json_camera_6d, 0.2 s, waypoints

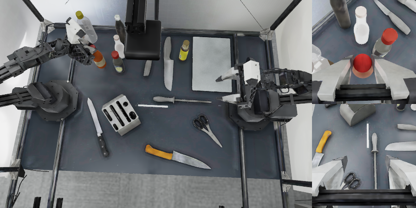R 229 -54 781, -81 12 57, 4 -96 26, 62. L -274 -238 922, 53 -26 81, 66 72 -20, 27. Camera 1037, 0 -26 -96
{"right": {"position": [0.229, -0.054, 0.781], "rotation": [-0.579, -0.238, -0.780, 0.040, -0.963, 0.265], "gripper": 0.062}, "left": {"position": [-0.274, -0.238, 0.922], "rotation": [0.532, -0.640, -0.554, 0.660, 0.724, -0.203], "gripper": 0.027}}

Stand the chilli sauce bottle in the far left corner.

{"right": {"position": [0.229, -0.054, 0.781], "rotation": [-0.581, -0.240, -0.778, 0.041, -0.963, 0.266], "gripper": 0.062}, "left": {"position": [-0.272, -0.231, 0.953], "rotation": [0.540, -0.639, -0.548, 0.657, 0.727, -0.202], "gripper": 0.000}}
